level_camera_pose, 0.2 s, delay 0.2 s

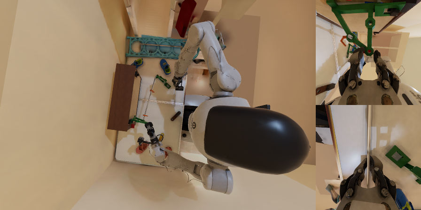R 173 1175 240, -3 91 -41, -100 0 6, 7. L -76 946 -106, -38 3 92, -8 -100 0, 25. Camera 1189, 0 100 4, 100 0 0
R543794310497591459400500506007 L481736223462503592492400500025

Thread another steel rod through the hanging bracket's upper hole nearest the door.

R543782310497591459400500506000 L481736223462503592492400500012
